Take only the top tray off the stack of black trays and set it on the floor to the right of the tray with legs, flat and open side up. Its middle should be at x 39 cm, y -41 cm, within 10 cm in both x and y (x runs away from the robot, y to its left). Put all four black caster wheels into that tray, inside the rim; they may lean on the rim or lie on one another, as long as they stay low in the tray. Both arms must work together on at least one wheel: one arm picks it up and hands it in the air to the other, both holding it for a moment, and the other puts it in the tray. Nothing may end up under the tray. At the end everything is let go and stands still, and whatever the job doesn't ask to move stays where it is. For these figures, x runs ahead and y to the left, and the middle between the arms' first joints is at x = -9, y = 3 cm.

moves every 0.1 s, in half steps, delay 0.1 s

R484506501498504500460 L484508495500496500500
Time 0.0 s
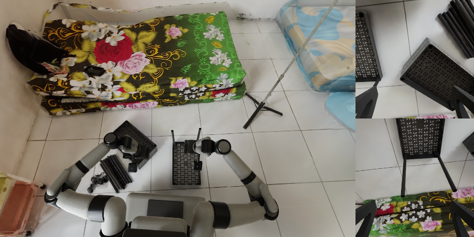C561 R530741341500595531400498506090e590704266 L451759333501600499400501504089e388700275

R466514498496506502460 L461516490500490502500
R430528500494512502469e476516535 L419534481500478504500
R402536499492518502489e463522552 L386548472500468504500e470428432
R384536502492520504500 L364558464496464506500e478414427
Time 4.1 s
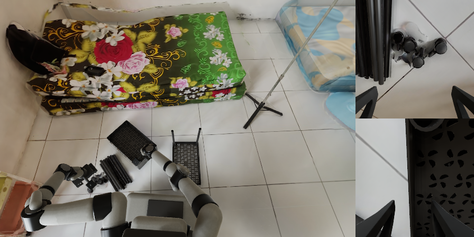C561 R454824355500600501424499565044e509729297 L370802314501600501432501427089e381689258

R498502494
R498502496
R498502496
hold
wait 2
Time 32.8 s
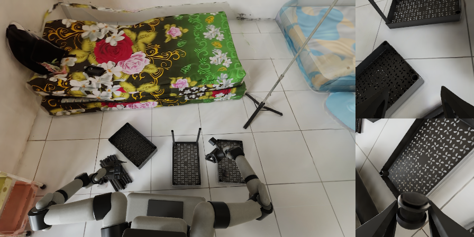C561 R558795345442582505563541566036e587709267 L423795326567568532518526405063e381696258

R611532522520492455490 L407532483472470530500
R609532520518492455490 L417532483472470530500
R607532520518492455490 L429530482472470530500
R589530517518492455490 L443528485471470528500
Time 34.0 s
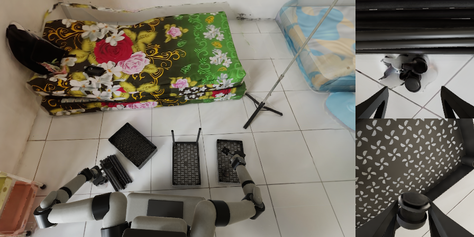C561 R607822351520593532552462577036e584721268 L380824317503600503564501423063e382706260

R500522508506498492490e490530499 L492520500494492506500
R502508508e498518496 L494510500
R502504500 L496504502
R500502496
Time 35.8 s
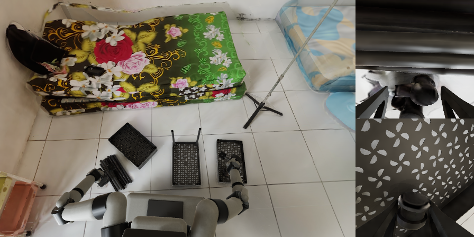C561 R609838353524591534550458576036e574735273 L380842318499600500567501426063e387725263

R494504502 L504504502
R494504500 L504502500
R494502502
R494502502
R494502502 L504500500
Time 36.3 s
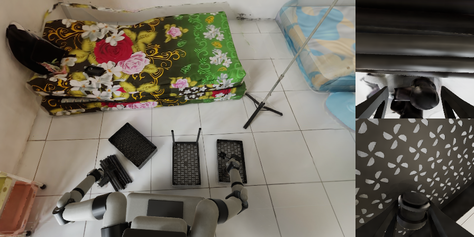C561 R609838353524591535550458576036e573735274 L380842318499600500567501426063e387725263

R496502500
R496502500
hold
hold
R498502500500500500520 L502500500500502498460
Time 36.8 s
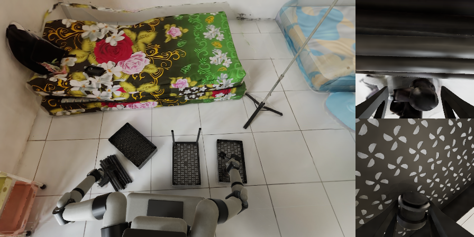C561 R608838353524591535550458576035e573736274 L380842318499600500567501426063e387725263

R498502500500500500520 L502500500500502498460
R498502500500500502518 L500500498500500500460
R504498500 L500500500500500500460
R508496498 L500502500500500500460
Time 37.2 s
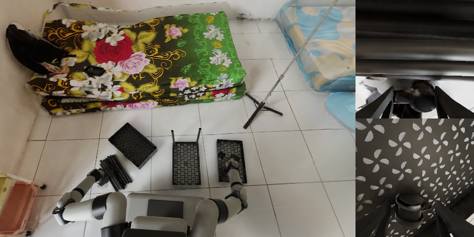C561 R607839353523591535550458576053e573736273 L381842319500600501567500425048e387725263

R506496500 L500502498500500500460
R504498500
R504480500 L498482500
R502462502 L500464498
R496424498 L508420504
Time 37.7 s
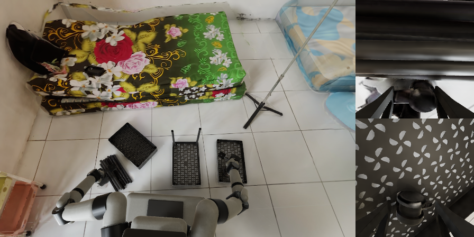C561 R606837352522591535550459576054e576732271 L383840318502600501566499425048e386721262

R488390499 L513388509
R476394499500500508500 L525394521510508493490
R472416494497502516500 L529416522517514485490
R453442483490502531500 L547442509521522475490
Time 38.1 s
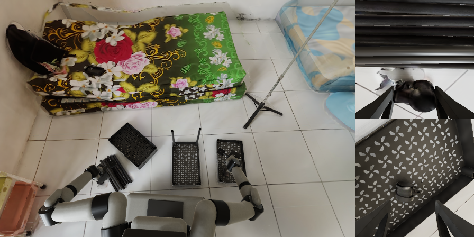C561 R600817353516592535553462576054e585720266 L389820322508599507562500422048e382707261

R435458476484502543500 L561450509522526469490
R419458477487502549500 L573446516526526466490
R409452479487502549500 L579446518526526466490
R401448482487500547500 L587446517526528466490
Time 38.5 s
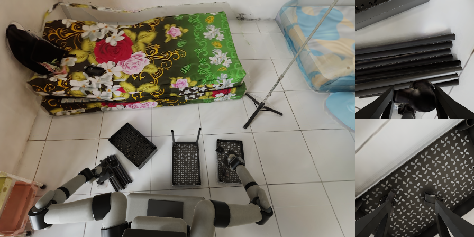C561 R583811346485596524563491577054e589712263 L405810325534592520545502411048e381697259

R401446484489500547500 L589444519526528466490
R401446482489502549500 L589444517524528465490
R403450477489502549500 L589446517524528465490
R401450478489502549500 L589446519526528466490
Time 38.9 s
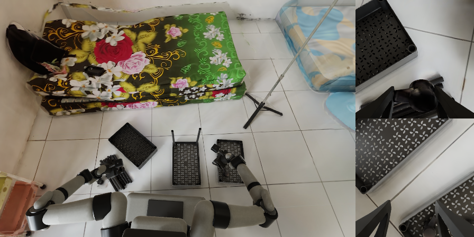C561 R563801342453587516562520576054e590708261 L423798329561575526529510405048e381696259

R399448478489500549500 L589446523528530466490
R399450478487500549500 L594444525528530464490
R400452476487500549500 L593446523526528464490
R398452476487502549500 L593446519526530462490
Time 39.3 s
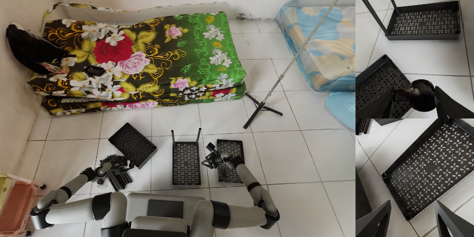C561 R542790338426567510552547572054e591707260 L442786333582553524513524404048e382704260

R396452476487502549500 L589446521528530462490
R407456477487500549500 L585454517528528464490
R415462481489500551500e496542496 L585460511526526466490
R403462485489500549500e492550500 L600464504524526465490
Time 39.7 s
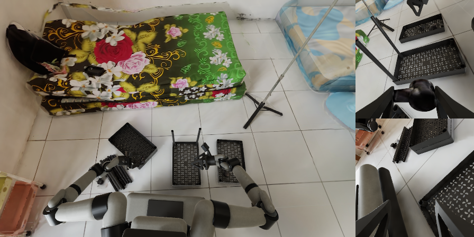C561 R525781334408539507534567566054e590711260 L459777336596527513501540408048e386720263

R387462486488500545500 L614462502526528464490
R383462492488500545500 L608466498526528464490
R392468498488500545500 L592472499526524466490
R410482499490500533500 L576484502515512481490
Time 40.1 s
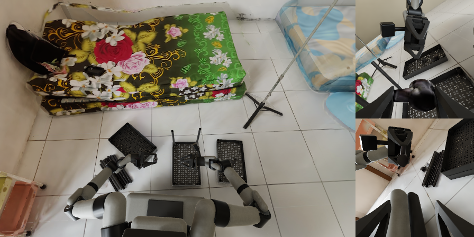C561 R504773333401510506511579560054e587721261 L478771335600503497496555417048e395737267

R424492500493502520500 L574486500506504492490
R436494502497500510500 L552490501
R444498503 L532498500
R462500502 L518498499
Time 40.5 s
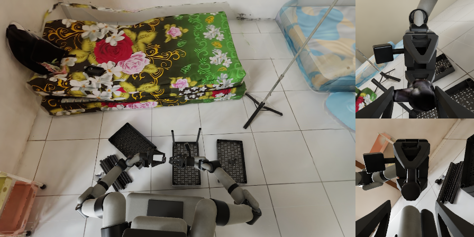C561 R490771334400500506503581558054e583729264 L488770335600500495496558419048e401743269

R476504499 L508496500
R490504499 L504498500
R496506498
R496504498
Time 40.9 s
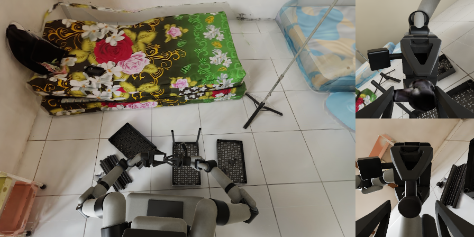C561 R488771334400499506503581558054e581731265 L489769335600499495496558419048e401743270

R498504498
R498504498
R498506498
R498504498
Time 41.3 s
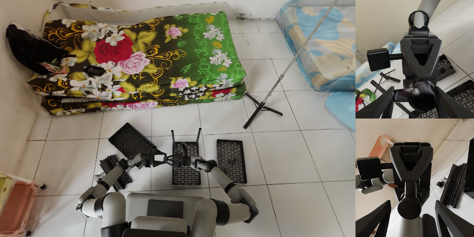C561 R488772334400500506503582558054e581731265 L489769335600499495496558419048e401743269

hold
hold
hold
R504494502500500500460
R506490504500500500460
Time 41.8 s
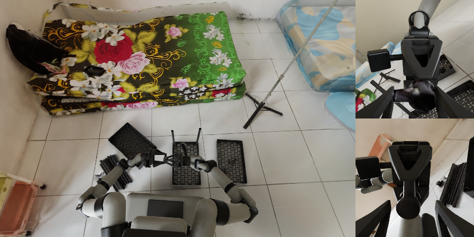C561 R487772334400500506503582557040e581731265 L489769335600499495496558419048e401743269

R506490504500502500461
R504494504502502500476 L502496498
R506496504502502500476
R504496504500500502476
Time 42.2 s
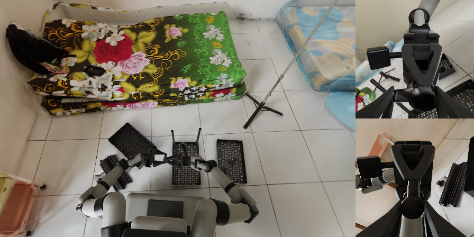C561 R487771333400500505503582557026e581731265 L490770335600500496497557418048e401743270

R504496504
R502496504
R504498504
R502498502
hold
L500500500500502500515
L500500500500502500515
L498500498500500502514
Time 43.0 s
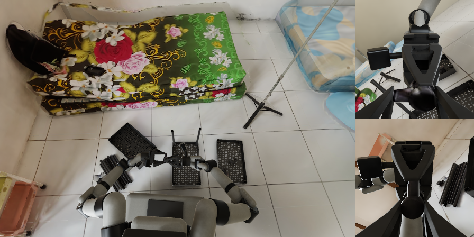C561 R488772334400500506503582557026e581731265 L490769335600499494496559419059e402744270

L498504502
R498496498 L498504502
L496510502
L496508502
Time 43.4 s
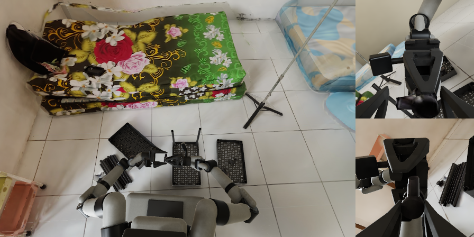C561 R488772334400500506503582557026e581730265 L490768335600499494496559419061e401743270

R518500499 L480506501
R534500498 L464504502
R568510498502500492490 L434508500500500506500
R590516497503500486490 L414512495501500510500
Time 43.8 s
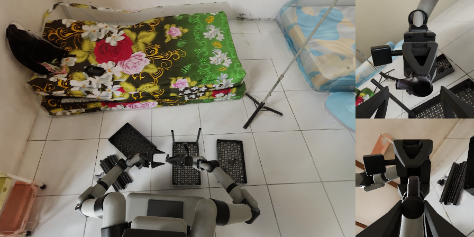C561 R494771333400500504502582557026e584727264 L485770334600500494495557418061e398740269

R608532498506496470490 L393526490502498528500
R616542498508492456490 L387534484504498542500
R622542495507490452490 L381536479505498548500
R628542497507490454490 L377538479503498548500
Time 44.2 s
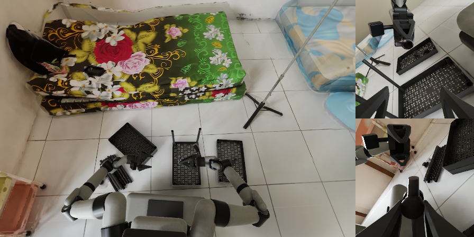C561 R515779331403525500520576562026e588718261 L463777330597524495482555419061e390728265

R632546495507492454490 L375540479501498548500
R630546493507492452490 L377540479501498548500
R628544493507492452490 L379540477503498546500
R628544495507492454490 L379538477503498546500
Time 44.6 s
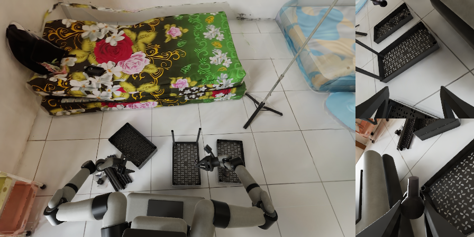C561 R541789330417556496539563568026e591709259 L438786325584555497466547418061e383713262

R628544495508490456490 L379540477503498546500
R628542495508490456490 L379538477503498546500
R626540497507490454490 L379538479503498546500
R626540497509492453490 L379538477501498548500
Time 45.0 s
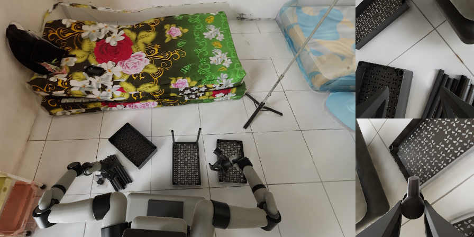C561 R567798328440579493551545573026e592706258 L413796320561579498454534418061e381702260

R622540499509492453490 L397536482501498548500
R620542497509490451490 L415534485503498550500
R600546496510490455490 L423546482502500542500
R582548497508492458490 L415556481500500534500
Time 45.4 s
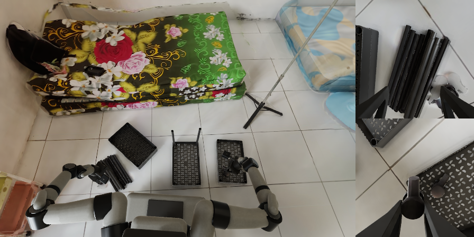C561 R590805328469595496557521580026e592706258 L394804317531595500446518418061e380697259

R574568492506492464490 L413572485500498532500
R568584492504494470490 L427578490502498530500
R548582493505496476490 L458568496501498524500
R528570498505494480490 L470560498501498520500
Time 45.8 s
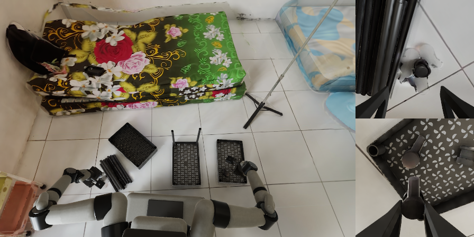C561 R606820325493600497557507582026e590712259 L377819313509600500445505416061e380702259

R512544507505494486490 L480538503501500514500
R508528508503498490490 L488524505503500510500
R506512506504500494490 L494510506
R508504504 L500502508
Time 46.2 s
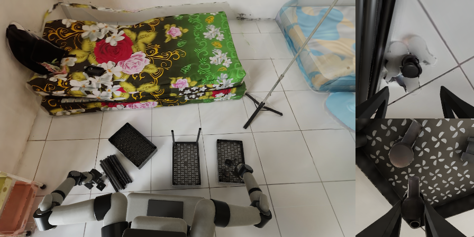C561 R607826326499600499554501584026e589718261 L373825312500600500445500416061e380707258

R504500504 L504498508
R504500502 L504498508
R504502502 L502498508
R506502502 L502498508
L502498506
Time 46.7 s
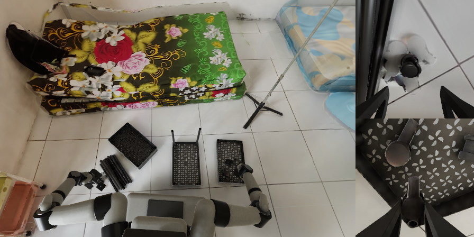C561 R607826326500600500555500584026e589718261 L373825313500600501445501416061e380707258

L502500504
hold
hold
hold
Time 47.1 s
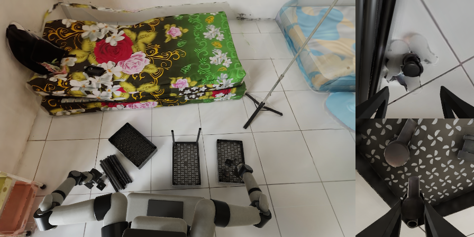C561 R607826327500600500555500584026e588719261 L373825313501600501445501416061e380708258

hold
R500514500 L502512502500510500484
R500528500 L502526504498520500484
R496546498 L508548498498524498492
R490556499 L512564493498524496500
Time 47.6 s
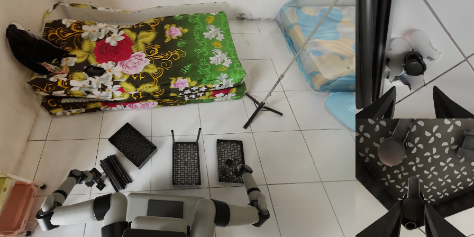C561 R609831327502600500556499583026e587722262 L372828315498600501436500423045e381714258

R488552501 L514560491498512496500
R488542501 L514550495
R490526503 L508532498
R494516502 L504520498
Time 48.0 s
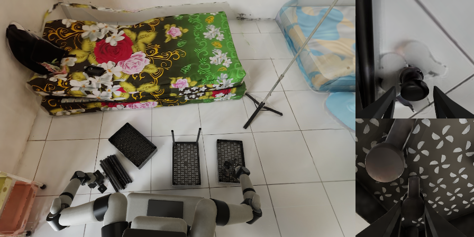C561 R608839326501600500556500583026e583728264 L374839314499600500432500427045e384724258

R496506504 L504508500
R494504502 L504502500
R494504500
R494504498
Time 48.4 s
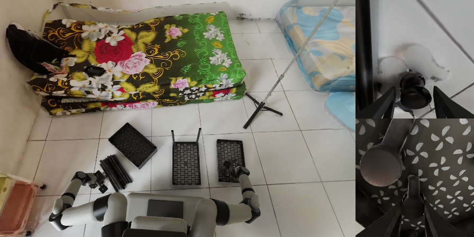C561 R608839327501600500556499583026e583729265 L374840314500600501432500427045e385726258

R492504498
R492502500
R494502500
R496500500
hold
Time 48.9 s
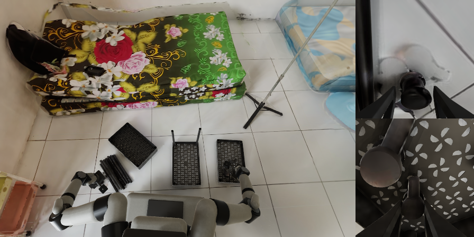C561 R608839327501600501555499583026e583729265 L374840314500600500432500427045e385726258

hold
R500500500500500502530 L500500500500500500460
R500500498500500500530 L498500500500500500460
R500502496498500500526 L500500500500500500466
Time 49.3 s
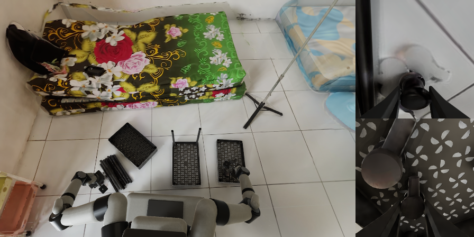C561 R607840327500600501555499584048e583729265 L374840314500600500432500427034e385726258

R504498500498500500507 L500500500500500500466
R502498502 L500500500500500500466
hold
hold
